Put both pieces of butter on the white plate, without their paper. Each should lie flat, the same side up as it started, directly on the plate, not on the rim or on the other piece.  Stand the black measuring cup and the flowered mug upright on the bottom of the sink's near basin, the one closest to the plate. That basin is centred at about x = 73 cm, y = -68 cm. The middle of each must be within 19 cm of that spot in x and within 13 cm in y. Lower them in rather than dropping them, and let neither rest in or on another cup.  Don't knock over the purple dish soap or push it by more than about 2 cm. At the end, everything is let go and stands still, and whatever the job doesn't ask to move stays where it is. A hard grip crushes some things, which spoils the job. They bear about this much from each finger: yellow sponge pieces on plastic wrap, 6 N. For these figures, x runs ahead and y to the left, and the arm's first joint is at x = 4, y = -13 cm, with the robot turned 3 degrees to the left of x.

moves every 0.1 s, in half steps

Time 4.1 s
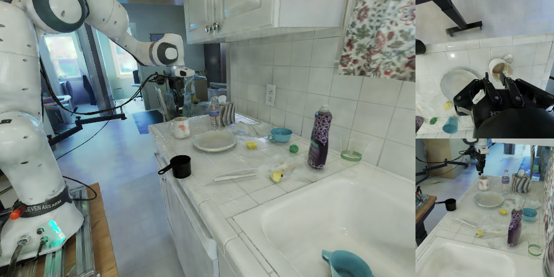C523 R464570500498600501466499594037e402470403

R517514515
R515512514497504495500
R513508512497504495500
R510502511
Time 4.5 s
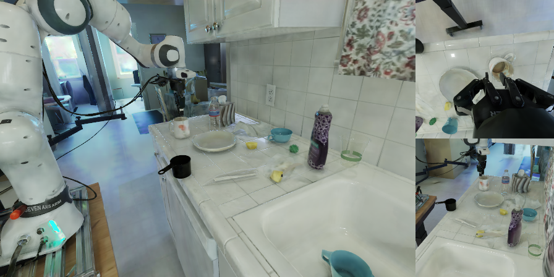C523 R465571501498600500467500594037e404471404

R508498508
R507496506
R505498503
R503500503
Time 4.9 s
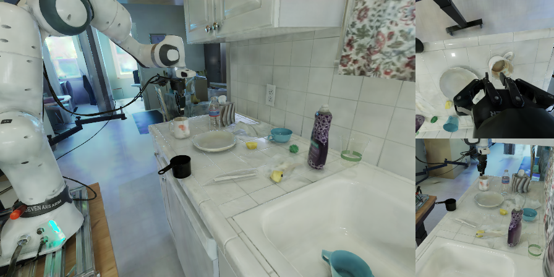C523 R466571502500600500467500595037e404471405

hold
hold
hold
hold
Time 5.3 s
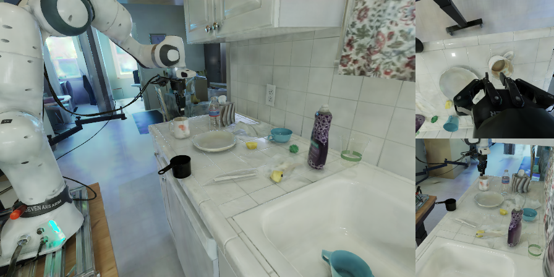C523 R467571502500600499468501595037e404472405

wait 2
R499518496
R498538493
R498560493
R498576493
R498574493
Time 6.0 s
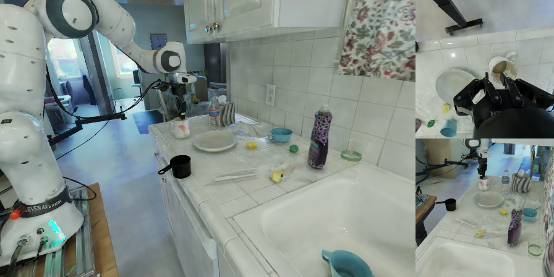C523 R466579502499600499467501595037e406473407

R498564491
R500540492
R500518492
R501504490502500499462
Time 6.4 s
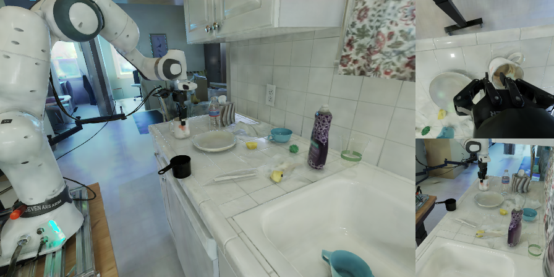C523 R466585502499600499467501595036e408475408

R501500490502500499462
R501500490502500499465
R499500487502500499475
R499500487501500498484
